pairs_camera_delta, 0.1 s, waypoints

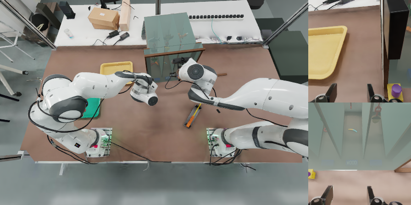R 169 -206 860, -5 -20 98, 99 -13 2, 52. L -102 -164 1031, -28 -45 85, 96 -15 23, 47. Camera 1051, -2 -32 -95

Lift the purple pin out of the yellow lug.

R: position x=-1 y=+0 z=-1 rotation rx=+0.2 ry=+0.1 rz=+0.0 grip=-1 | L: position x=+42 y=+3 z=+11 rotation rx=+2.6 ry=+6.6 rz=+1.0 grip=-1
